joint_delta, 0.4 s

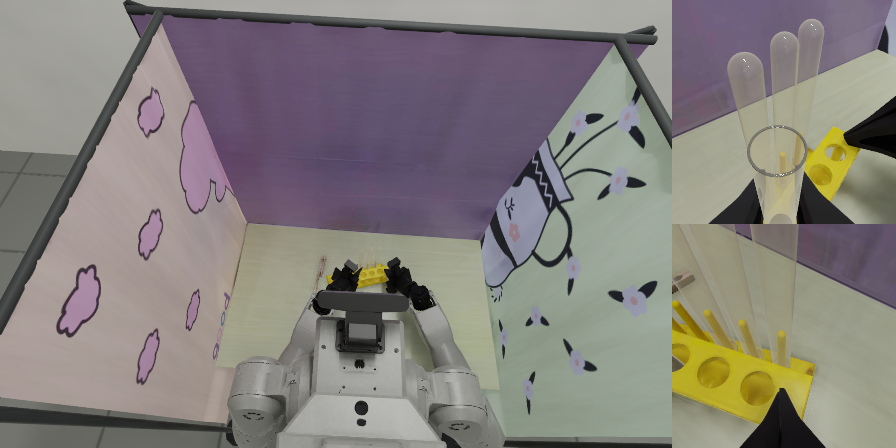R joints 15 -27 13 120 -13 -42 15, 477 -134 104, 68 47 -57, 57 -82 0, 0. L joints -16 10 -22 -123 -3 34 15, 463 -22 161, 75 -56 -35, -60 -80 0, 18. Camera -85 48 1453, 49 1 -87, 4 -100 1

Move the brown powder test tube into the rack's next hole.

R499499502498502488498500 L500500500501500498500489
